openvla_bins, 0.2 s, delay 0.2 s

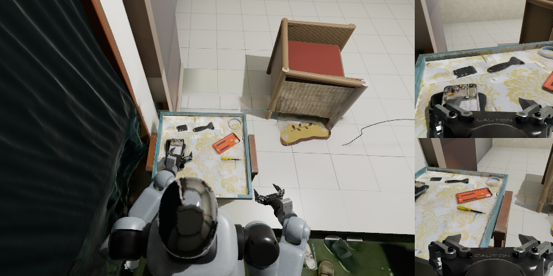R 277 240 1200, -22 -40 89, 97 -21 15, 101. L -138 66 1414, 23 -47 85, 96 24 -12, 100. Camera 1332, 0 -49 -87

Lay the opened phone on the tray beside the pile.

128 128 128 128 128 128 255 119 131 127 129 124 122 254
